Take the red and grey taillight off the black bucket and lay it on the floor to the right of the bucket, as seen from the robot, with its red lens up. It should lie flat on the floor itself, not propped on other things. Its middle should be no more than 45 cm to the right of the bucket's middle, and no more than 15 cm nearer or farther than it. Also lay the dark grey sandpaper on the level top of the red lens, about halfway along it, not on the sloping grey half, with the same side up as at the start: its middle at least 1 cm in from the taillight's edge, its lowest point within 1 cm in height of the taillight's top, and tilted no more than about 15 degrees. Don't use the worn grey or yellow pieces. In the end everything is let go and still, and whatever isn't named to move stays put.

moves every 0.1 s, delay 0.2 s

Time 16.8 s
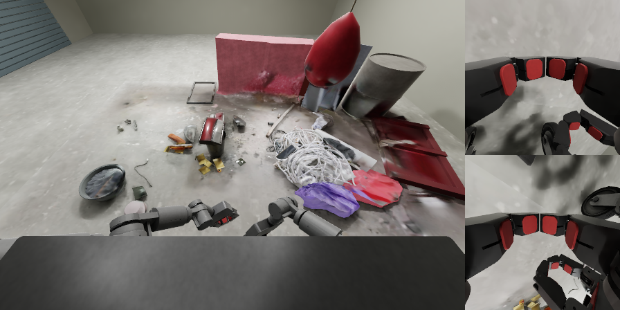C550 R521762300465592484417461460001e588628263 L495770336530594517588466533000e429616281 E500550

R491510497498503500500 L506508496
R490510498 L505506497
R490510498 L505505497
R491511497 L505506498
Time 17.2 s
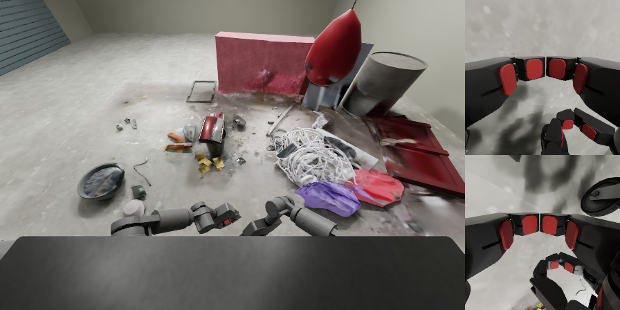C550 R517763299464591482415460467001e586626267 L498770333529594517588467533000e429617280 E500550

R490509498e496504507 L505505498e498511497
R492510497e493498510 L503506498
R493508499 L503505498
R494508499e490499506 L503505499e497509496
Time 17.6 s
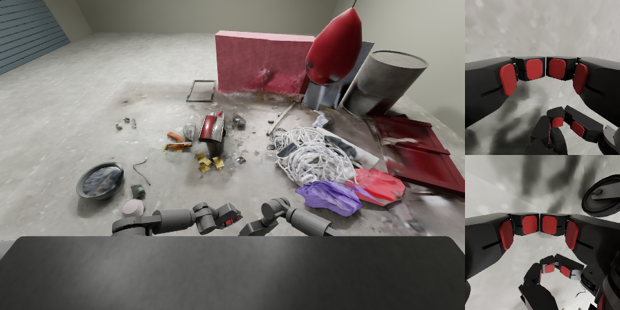C550 R513764297464591482415460467001e583624268 L500769333530594517588466533000e430617280 E500550

R494506499499501500500 L503504499e495512495
R496505498e493498505 L500504499
R495504499 L501503499
R496505499 L501503499
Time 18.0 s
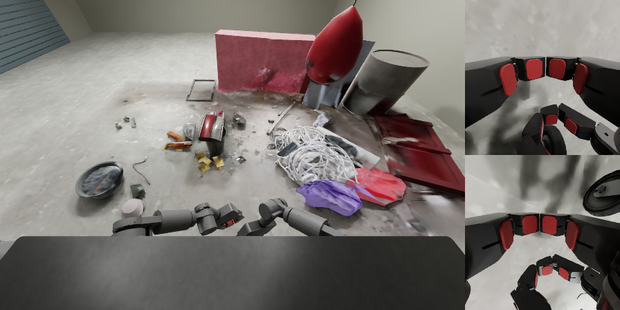C550 R511765297464591481414460468001e580623270 L502768332530594517588466533000e431617280 E500550

R496505499e493498504 L501503499
R496504499 L501502499
R495503500 L501503499
R496503500 L501503499
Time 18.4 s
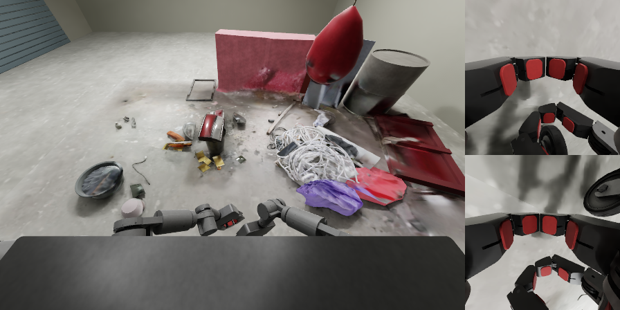C550 R510766296464591481414460468001e578621271 L503768331530594517588466533000e431617280 E500550

R498504499 L501503499
R497503499
R496502500 L500502500
R497502500 L500502500
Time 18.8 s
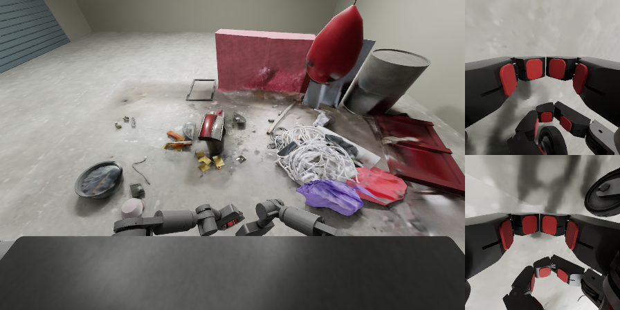C550 R509767296464591481414460468001e575620272 L503768331530594517588466533000e431617280 E500550

R498503499 L500503499
R498503499 L500503500
R497503499 L500502500
R498504499e496497502 L501502500
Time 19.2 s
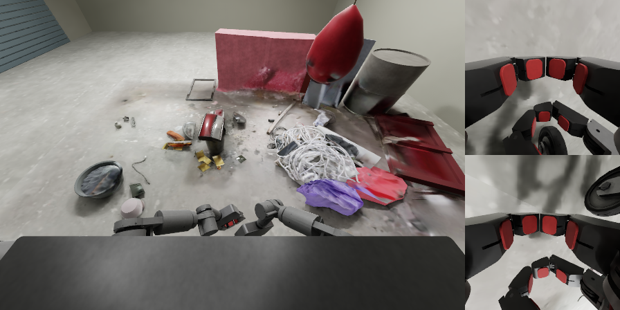C550 R508766296464591481414460468001e574619273 L504767331530594517588466533000e431616280 E500550

R498503499e496499504 L500502499
R497503499 L500502499
R498503500 L500503499e497507497
R499502500 L498503500e502502498
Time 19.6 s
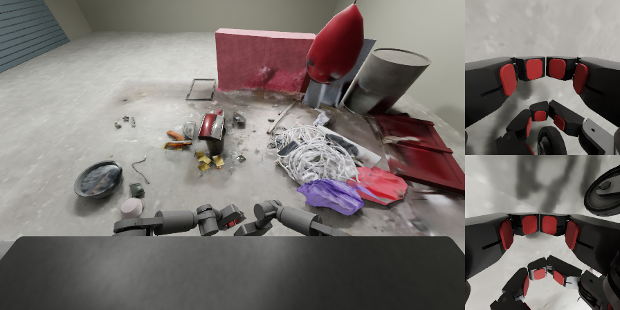C550 R506766296464591481414459468001e573618273 L505766331530594517588466533000e431617280 E500550

hold
hold
hold
hold
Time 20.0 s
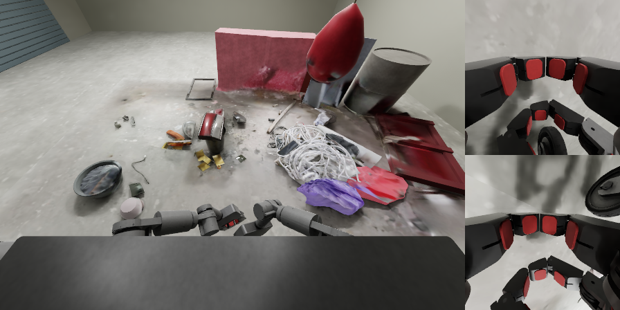C550 R506766295464591481414460468001e573618273 L505766330529594517588467533000e430618279 E500550

B504497502
B508494503
B512491504
B515489506
B516489506
B516488506
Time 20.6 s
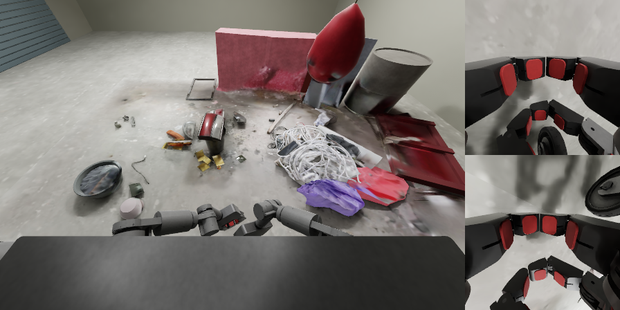C550 R506766295464591481414460468001e573618273 L505766330529594517588467533000e430618279 E500550

B516488506
B516488506
B516488507
B517488507
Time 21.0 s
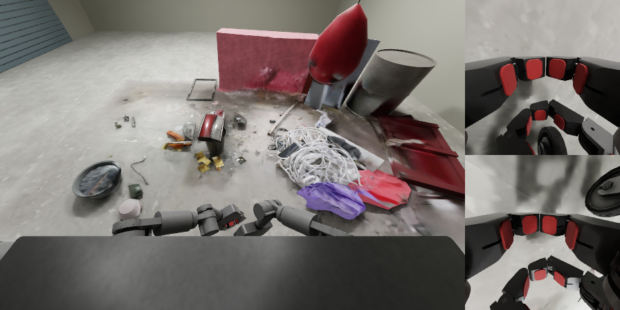C550 R506766295464591481414460468001e573618273 L505766330529594517588467533000e430618279 E500550

B517488507
B517488506
B516488506
B516488506
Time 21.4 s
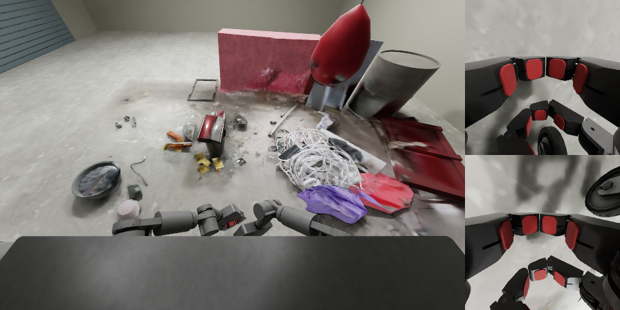C550 R506766295464591481414460468001e573618273 L505766330529594517588467533000e430618279 E500550

B516488507
B516488507
B516488507
B516488507
